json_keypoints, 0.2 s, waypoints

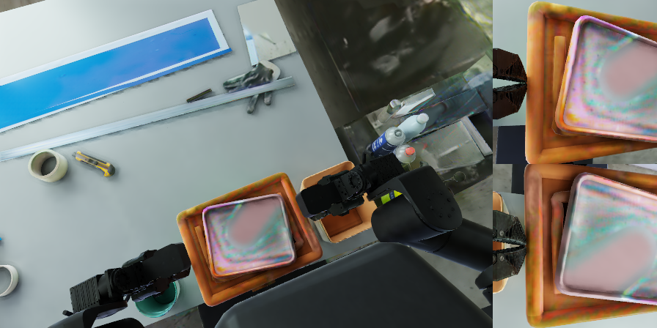R 220 -146 213, -1 33 -94, 100 4 0, 1. L 203 167 213, 3 -40 -91, -100 -6 -1, 2. Camera 167 31 986, 26 -9 -96, -33 -94 0
{"right": {"points": [221.3, -185.4, 326.7, 209.4, -146.7, 213.3, 230.7, -145.7, 213.3]}, "left": {"points": [199.7, 215.6, 322.8, 192.6, 166.5, 213.0, 214.3, 167.8, 213.2]}}

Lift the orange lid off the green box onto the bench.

{"right": {"points": [232.4, -181.0, 332.8, 219.6, -140.1, 220.2, 240.8, -138.9, 220.3]}, "left": {"points": [211.4, 207.7, 329.8, 203.8, 156.6, 221.0, 225.0, 157.6, 221.0]}}
